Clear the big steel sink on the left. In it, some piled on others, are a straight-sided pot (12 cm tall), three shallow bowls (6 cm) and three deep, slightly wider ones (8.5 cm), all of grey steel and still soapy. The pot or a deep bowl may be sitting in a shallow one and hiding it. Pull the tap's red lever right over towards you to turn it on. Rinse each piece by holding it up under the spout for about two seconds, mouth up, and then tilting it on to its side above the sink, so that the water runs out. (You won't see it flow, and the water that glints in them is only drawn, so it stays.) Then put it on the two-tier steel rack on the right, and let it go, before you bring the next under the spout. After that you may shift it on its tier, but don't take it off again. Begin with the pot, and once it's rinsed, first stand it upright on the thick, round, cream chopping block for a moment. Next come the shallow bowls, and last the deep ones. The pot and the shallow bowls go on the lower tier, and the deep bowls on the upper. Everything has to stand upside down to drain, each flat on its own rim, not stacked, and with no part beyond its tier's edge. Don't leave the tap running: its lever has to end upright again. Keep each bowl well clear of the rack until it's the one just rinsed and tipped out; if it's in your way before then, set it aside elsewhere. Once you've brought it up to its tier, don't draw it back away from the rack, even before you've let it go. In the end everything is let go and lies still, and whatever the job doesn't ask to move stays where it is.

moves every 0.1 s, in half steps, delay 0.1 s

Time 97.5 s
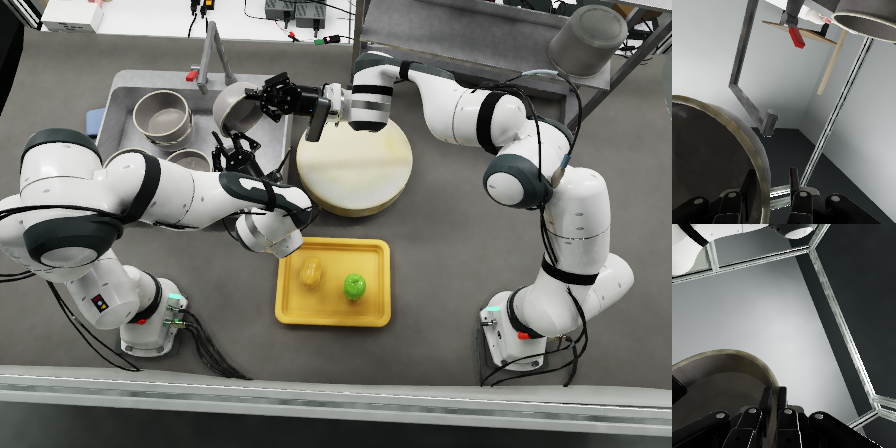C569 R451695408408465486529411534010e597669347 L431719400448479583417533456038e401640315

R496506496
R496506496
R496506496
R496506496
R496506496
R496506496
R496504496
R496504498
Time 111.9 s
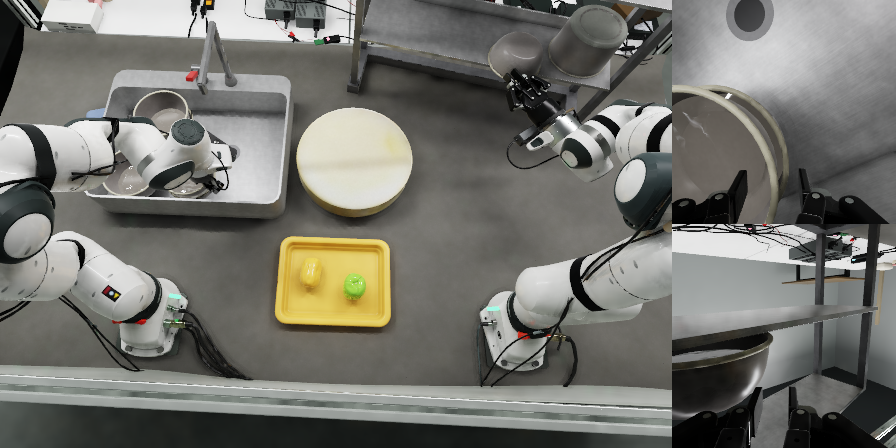C569 R625722449445493583416499445026e642639316 L405781388482598510583521448047e373634308

R508512566 L499498510
R505512556 L498498508
R503510546 L498498508
R502504538 L498498508
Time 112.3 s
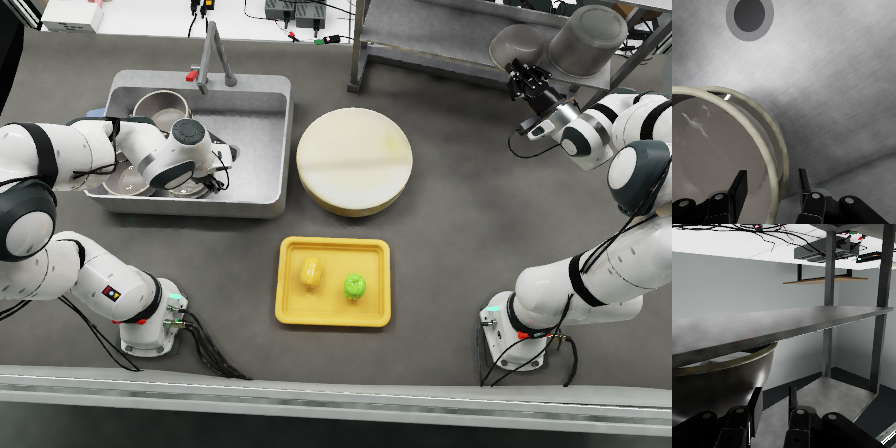C569 R628723458445493583417499445026e642641323 L405781389482598510583521447047e373634309

R500502530 L498498508
R500500526 L498498508
R499500522 L498498506
R499500522
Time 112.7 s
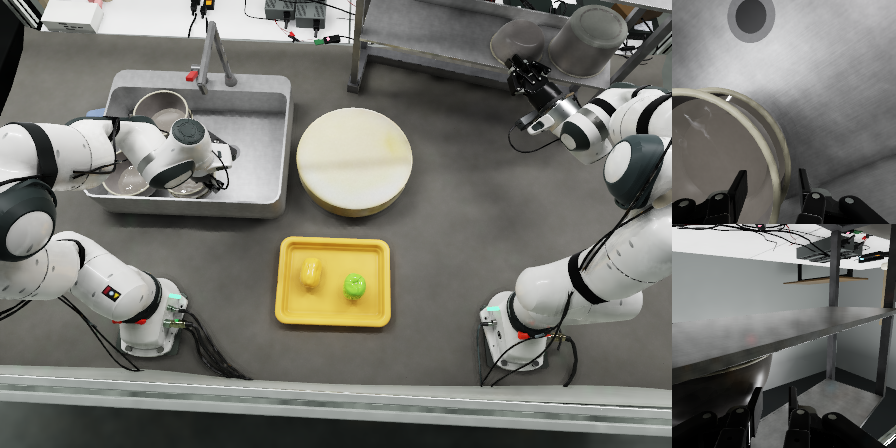C569 R629724462445493583417499445026e643642326 L405781389481598510582521447047e373634309

R499500522
R499502518
R497502514
R497502508
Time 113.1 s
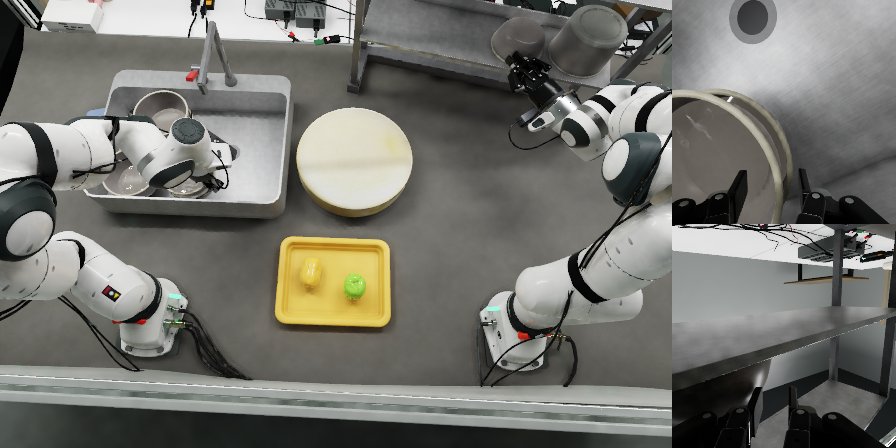C569 R629724464445493583417499445026e643643328 L404780390481598510582521447047e373634309

R496502506
R496500504
R496500504
R496500502
R496500502
R496500502
R496500502
R496500502
R496500502
R496500502
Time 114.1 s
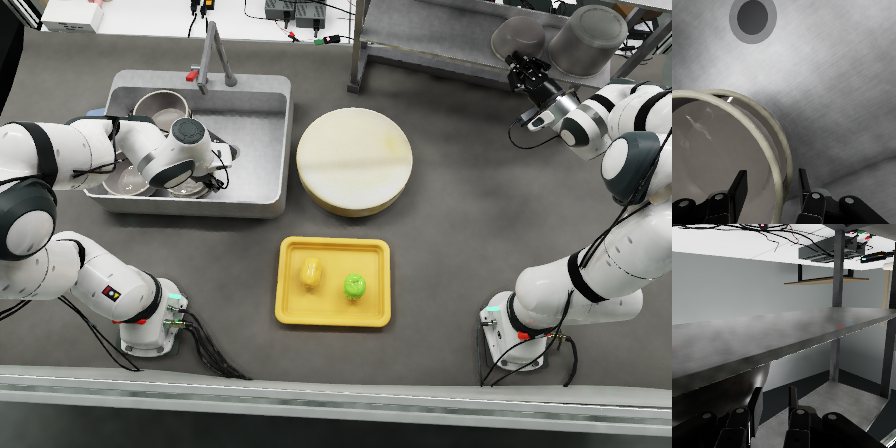C569 R629724465445494583417499445026e643643329 L404781390481598510582521447047e373634309

hold
hold
hold
hold
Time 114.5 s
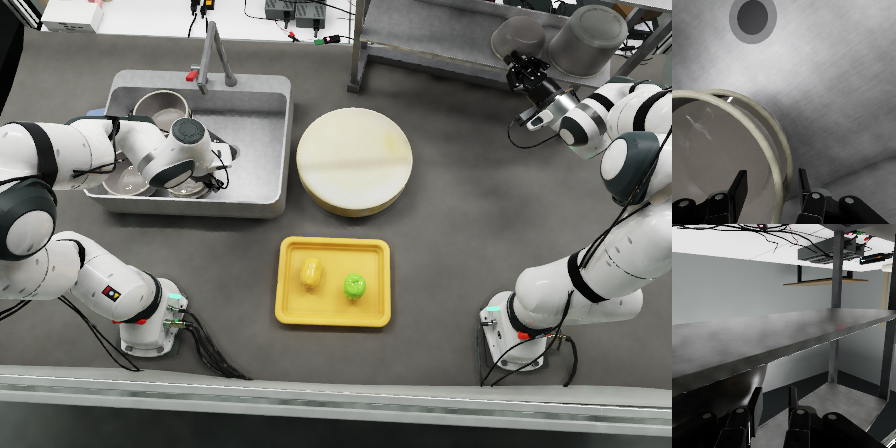C569 R628724465445494583417500444026e642643329 L404781390481598510582521447047e373634309

hold
hold
hold
hold
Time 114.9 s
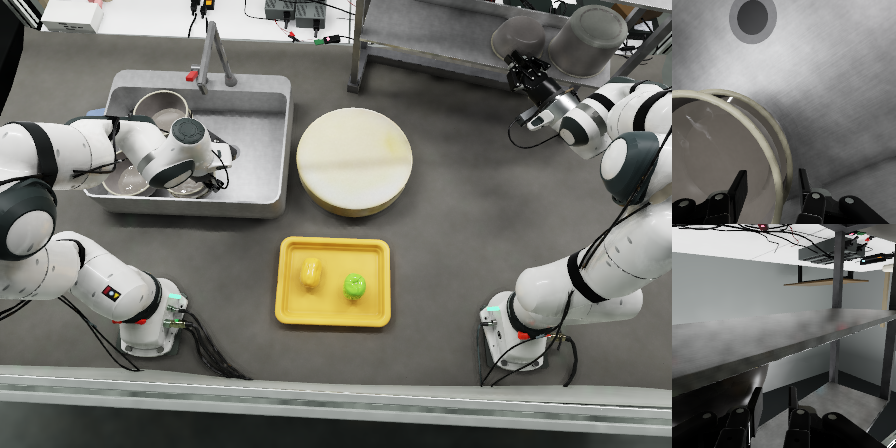C569 R629724465445494583417500445026e642643329 L404781390481598510582521447047e373634309

hold
R490500471 L502500500500502500460
R482500441 L502500500500502500460
R480498429 L502500500500500500460
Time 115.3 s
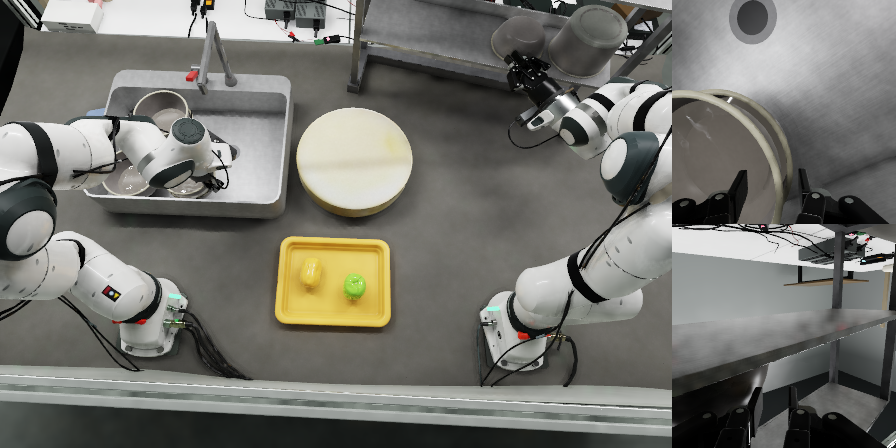C569 R628724465445495583417500445026e642643328 L404781390481598510582521447039e373634309

R468490408500498502500 L500500500500500500470
R461478394498498504500 L500500498500500500485
R462474402 L500500498500500500493
R448470405494494506500 L500500500500500500493
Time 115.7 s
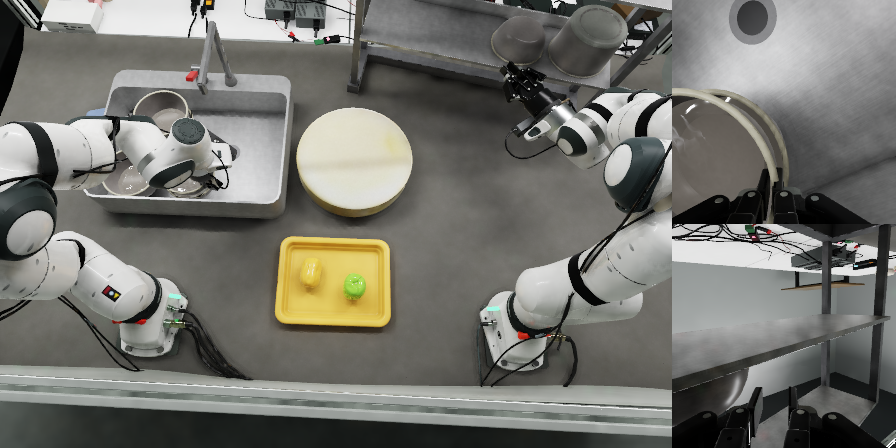C569 R625727457444496583417498444026e642641324 L404781390481598510582521447008e373634309

R434472410489490509500 L500500500500500498493
R443476427489490509500
R432478436481486511500 L502468500500502498493
R424478441477482513500 L504438502500504500493
